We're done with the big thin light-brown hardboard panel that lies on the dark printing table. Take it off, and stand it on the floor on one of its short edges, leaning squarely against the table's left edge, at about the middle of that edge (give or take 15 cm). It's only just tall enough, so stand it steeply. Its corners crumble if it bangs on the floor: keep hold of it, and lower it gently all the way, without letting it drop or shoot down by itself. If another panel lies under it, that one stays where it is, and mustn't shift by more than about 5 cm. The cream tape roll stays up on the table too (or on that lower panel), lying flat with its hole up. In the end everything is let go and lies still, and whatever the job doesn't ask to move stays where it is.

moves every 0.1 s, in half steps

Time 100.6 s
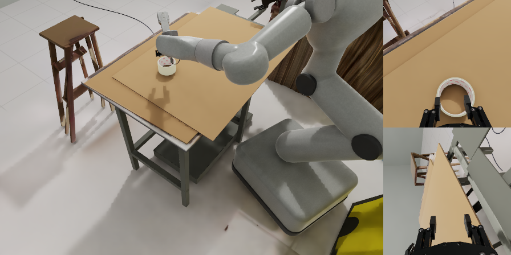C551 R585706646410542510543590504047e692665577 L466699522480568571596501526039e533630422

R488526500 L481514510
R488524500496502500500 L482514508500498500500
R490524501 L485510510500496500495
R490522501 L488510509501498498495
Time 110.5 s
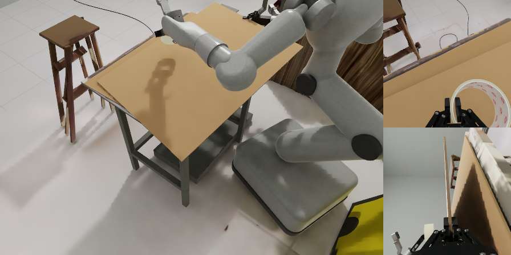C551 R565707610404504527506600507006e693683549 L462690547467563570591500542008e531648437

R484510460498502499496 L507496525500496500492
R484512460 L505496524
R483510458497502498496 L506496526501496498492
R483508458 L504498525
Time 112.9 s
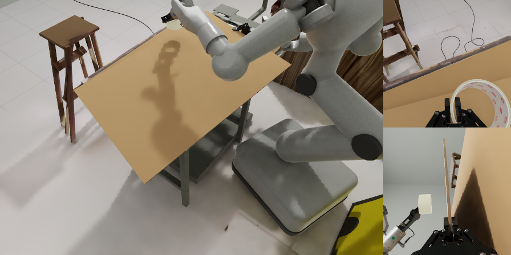C551 R549707583407504536507599508006e686687533 L467688573462565565586499551008e530657462

R479510453499492497496 L507502527e493492517
R479510453498492496496e495500509 L506502526
R479512453498492496496e497498512 L502500524499502502492
R481512457499490497496 L506500526
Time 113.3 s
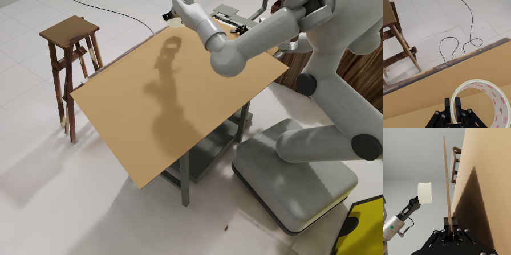C551 R546707577406504533507599508006e685687534 L468688578462565566587500550008e529656465

R486512464499492497496 L506500522
R485510461498490496496 L506502522498502499492
R483510453498486496496 L504502525498504499492
R482510451498484496496 L508500530
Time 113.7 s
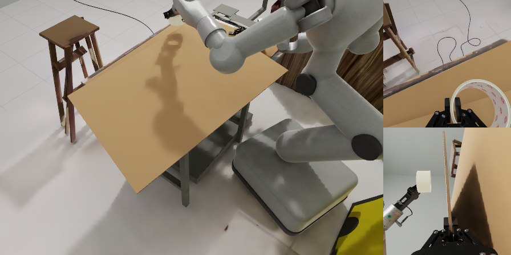C551 R544707573404505528507599508006e684687535 L469688583464566566588500548008e529655470

R483510453498484496496e498498520 L506500529500504500492
R484510456499484495496e499496522 L508502530e494486522
R486510460500484496496 L506500526500504500492
R487510458498484496496 L504502525
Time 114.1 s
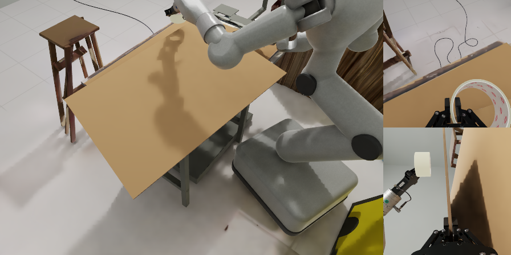C551 R541707568402506520508599509006e684686539 L470689588465566567589500546008e528653474

R488512454498484496496 L505504528498504499492
R487512451499482495496 L508504530
R489512452499482495496 L506502526500504500492
R489512455499482495496 L507504527
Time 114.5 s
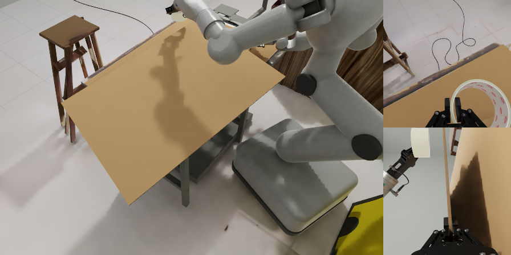C551 R539707561401507510508599509006e683686541 L471689594467567567590500544008e528652479

R491512460498486496496 L506504522500504500492
R494512459499486497496 L507506520
R494512455498484496496e495496516 L503510515
R492512449499484495496 L506514517498502499492
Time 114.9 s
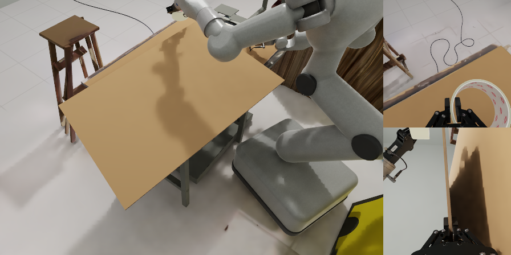C551 R538707556400508502508599509006e682685543 L472691597468567567591500542008e528652482

R492510454500484496496 L506514517
R493510452500482496496 L505512519500502500492
R496512456499484495496 L504510516
R496512456499486495496 L505514512498502499492
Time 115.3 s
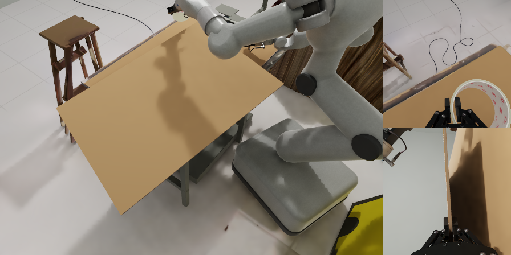C551 R536707551401510493509599510006e681685545 L473693600469567567591500541008e529651485

R498512452498484496496 L504518509
R497512450498484496496 L503520506
R496512451499484495496 L503520506
R497510450499484495496 L505522507
